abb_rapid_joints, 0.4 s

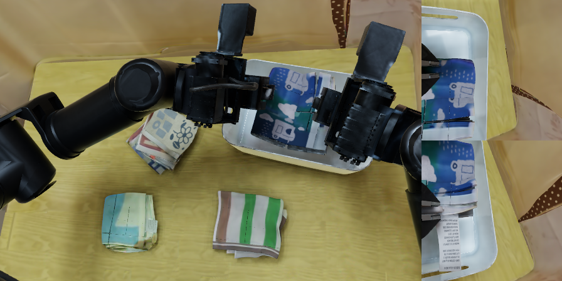R joints -29 -27 28 -95 -110 61 -70, 477 -115 201, 38 23 -90, 5 -97 -22, 10. L joints -33 20 -46 -98 108 35 78, 469 8 200, 43 -17 -88, 7 -97 23, 9. Camera 218 -135 860, 18 29 -94, 38 -90 -20
T_ROB_R: MoveAbsJ [-28.8,-27.2,27.8,-95.1,-110.3,61.1,-70.0], vmax, fine, tool0;
T_ROB_R: g_MoveTo 9.7;
T_ROB_L: MoveAbsJ [-32.8,20.4,-46.0,-97.8,108.1,35.4,77.5], vmax, fine, tool0;
T_ROB_L: g_MoveTo 9.0;

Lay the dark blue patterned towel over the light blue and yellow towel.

T_ROB_R: MoveAbsJ [-26.0,-26.8,27.8,-99.5,-111.9,60.2,-72.2], vmax, fine, tool0;
T_ROB_R: g_MoveTo 0.0;
T_ROB_L: MoveAbsJ [-28.3,24.3,-44.6,-105.7,108.5,33.5,79.5], vmax, fine, tool0;
T_ROB_L: g_MoveTo 0.0;
